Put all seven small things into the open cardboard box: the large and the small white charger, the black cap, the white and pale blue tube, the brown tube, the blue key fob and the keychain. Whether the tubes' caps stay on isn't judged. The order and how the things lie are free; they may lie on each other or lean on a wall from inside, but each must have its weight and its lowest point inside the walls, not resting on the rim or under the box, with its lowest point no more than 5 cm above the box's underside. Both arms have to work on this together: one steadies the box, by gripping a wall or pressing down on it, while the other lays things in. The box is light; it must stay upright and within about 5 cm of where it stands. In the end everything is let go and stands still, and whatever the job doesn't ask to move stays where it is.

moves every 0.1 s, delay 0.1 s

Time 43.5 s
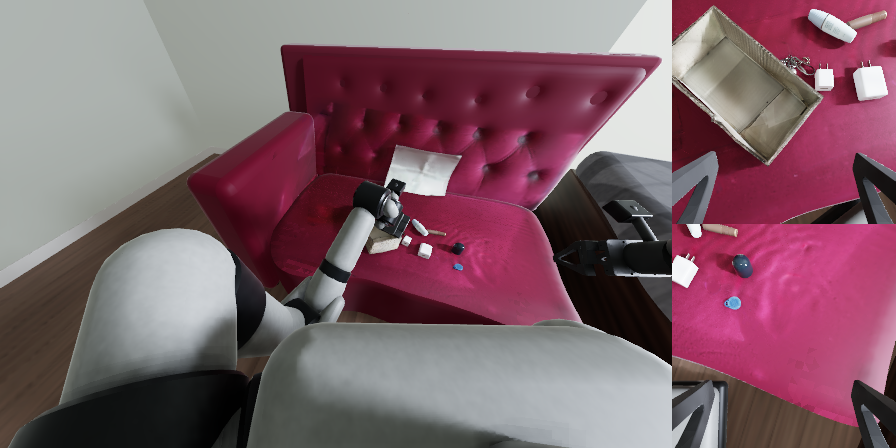C547 R638597315501584554600500499089e611576219 L540615360536579550581499442089e482599278

B518498505
B519497505
B519497506
B519497506
B519497506
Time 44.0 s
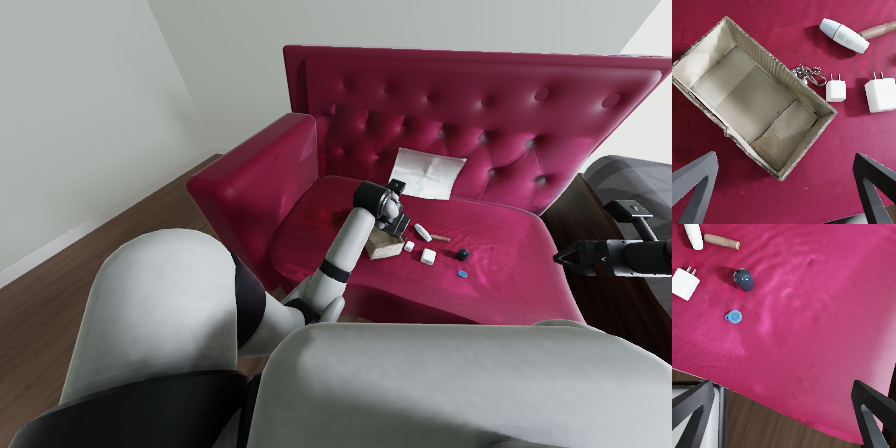C546 R633596316501584554600500498089e606575220 L536614362536579549581499441089e478598280

B519498506
B519498505
B519498505
B519497506
B518497506
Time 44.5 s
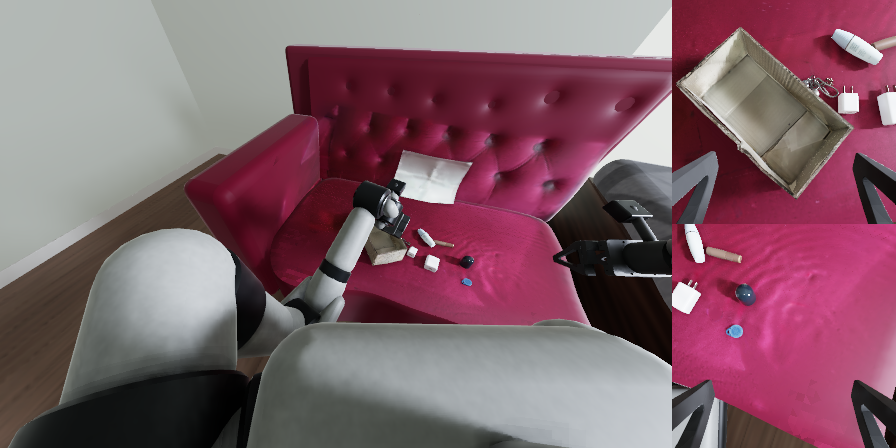C547 R637598316501584554600500499089e611577220 L539615361536579550582499442089e482600278

B513498504
B509499502
hold
hold
hold
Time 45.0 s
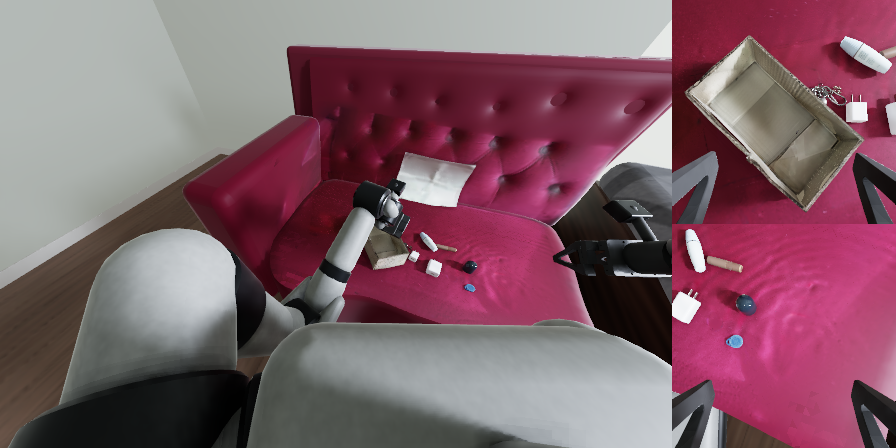C546 R636597315501584554600500498089e608576220 L539615362537579549581499441089e480599280

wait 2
R493506509498499499500 L501503498500504500500
R486514518497498499500 L502505496500507499500
R480516524498496499491 L502507494501509499489
R481513526499496498491 L503508493501509499490
R481515525499497498495 L503507493501509499495
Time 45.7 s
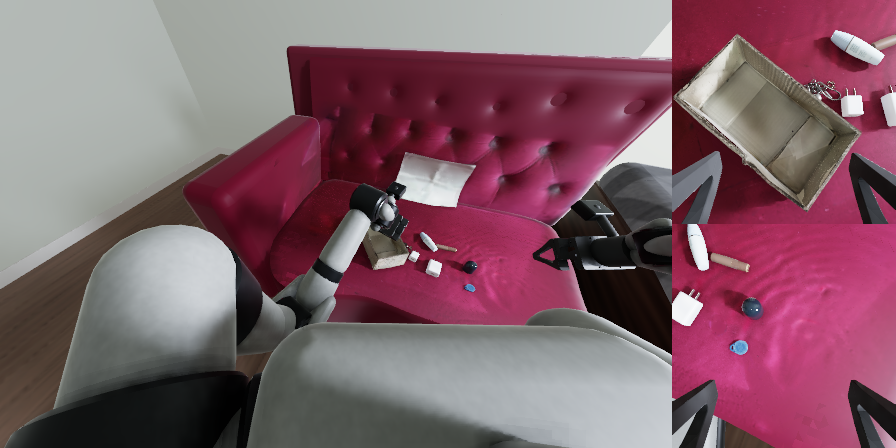C546 R631604323501586551600498502083e610578226 L540617360541579546576499435081e475599281

R488507516 L502503496501506499500
R490506516500499499494e506495512 L502503496501506499493
R486512521498498498494e508493517 L504504495501508499493
R481518524497496499500 L503506493501510499500e476491506
R491505517 L501505496501506499500e482493505
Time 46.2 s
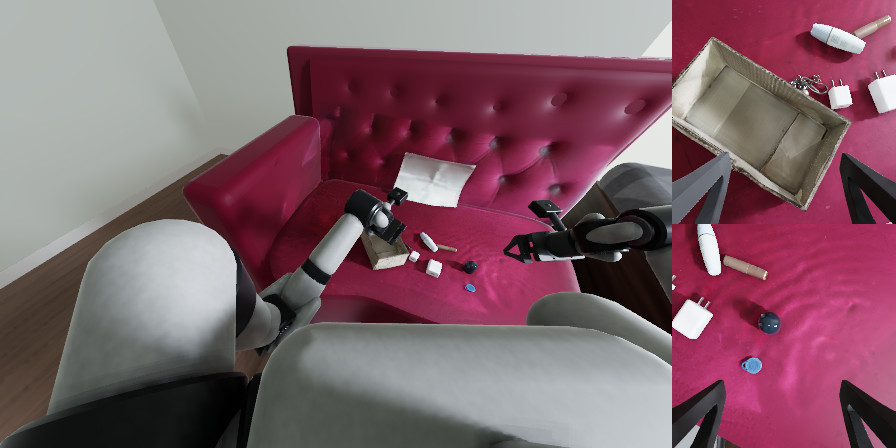C546 R623611331500588547600497506074e612578233 L541619358547577542568499427072e468598282

R492504518500499498494 L499506497501505500493
R487512522499498497494 L501507495501507500493
R481517525498496499500e507488524 L503508493500510499500
R493506517e508486514 L500506496500506500500
R494504518500499498494 L500506496500506500492
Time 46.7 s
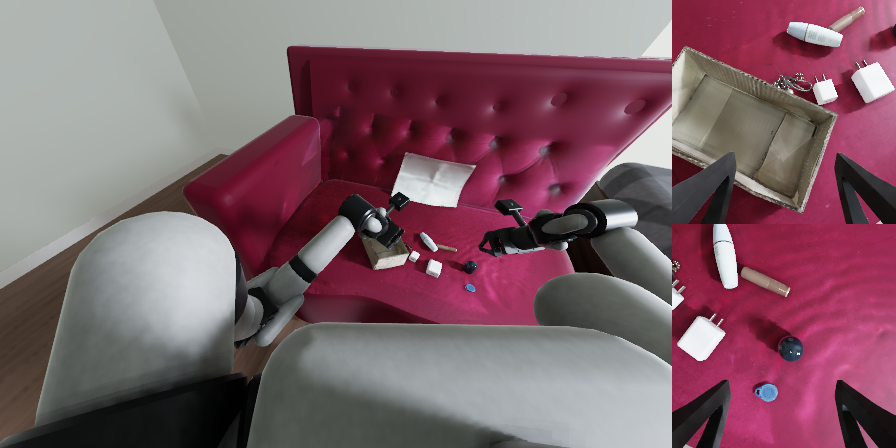C546 R614620342498590544599496512068e614576244 L542621356555575537557499418065e459594284

R488510524500498497494 L503506493501508499492
R481516526498496498500 L502508493501509499500
R492504519 L500507495500505500500
R492501521502499498494 L500506496500506500493
R488508526501498497494 L503506494501508499493
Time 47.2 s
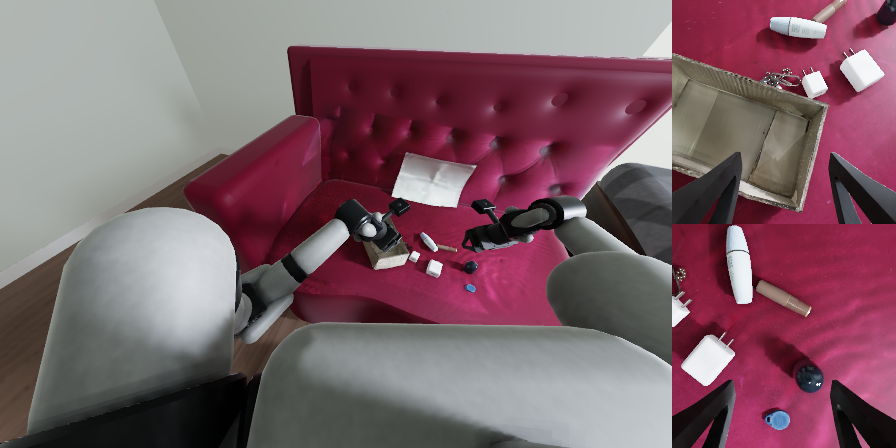C546 R608626351499591541598494517061e615572254 L543624353560574531547499412055e454591284

R480516527498497499500 L501508494501509499500
R489506519 L499507496500506500500
R487502522501498500494 L499507497500506500493
R484508526500497499494 L502506495501508499493
R478515526499497500500 L501507493501508500500
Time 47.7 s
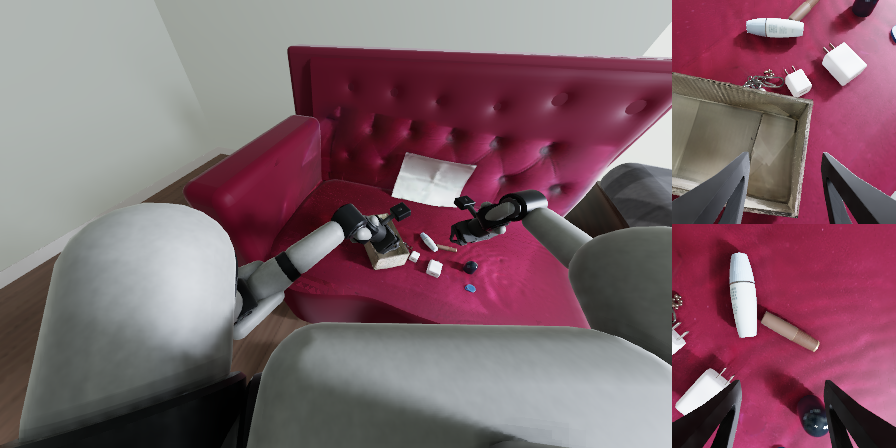C546 R602633361501592538597490521052e611572265 L545627351565572524536499407045e450589285

R484508519500498500500 L499506496500505500500
R487506516500498500494 L500505497500505500493
R489505516500498500494 L501504497501505500493
R489505515500498500500 L500504497501504500500
R488505512 L500504497500504500500
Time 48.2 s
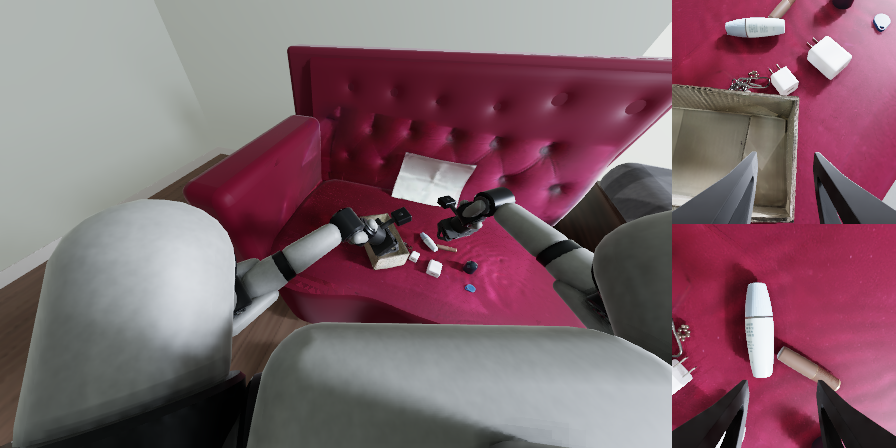C546 R597638368501593536596490524044e605573275 L546629349567572519528499404036e448587286

R491504510500499500500 L499504497500503500500
R492503508 L499503498500503500500
R493503507499499500500 L500503497
R493503506 L500503498500502500500
R493502507500498500500 L500502498501503500500
